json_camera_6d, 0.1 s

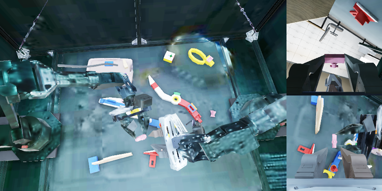R 32 142 584, -55 11 83, -25 -97 -3, 28. L -13 141 652, 32 94 -10, 79 -21 57, 39. Camera 795, -1 -37 -93
{"right": {"position": [0.032, 0.142, 0.584], "rotation": [-0.799, 0.219, -0.560, -0.246, -0.969, -0.029], "gripper": 0.028}, "left": {"position": [-0.013, 0.141, 0.652], "rotation": [-0.519, 0.264, 0.813, 0.791, -0.213, 0.574], "gripper": 0.039}}

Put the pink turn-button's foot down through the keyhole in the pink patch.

{"right": {"position": [0.029, 0.140, 0.590], "rotation": [-0.801, 0.228, -0.553, -0.248, -0.968, -0.039], "gripper": 0.028}, "left": {"position": [-0.011, 0.137, 0.649], "rotation": [-0.503, 0.272, 0.821, 0.797, -0.221, 0.562], "gripper": 0.027}}
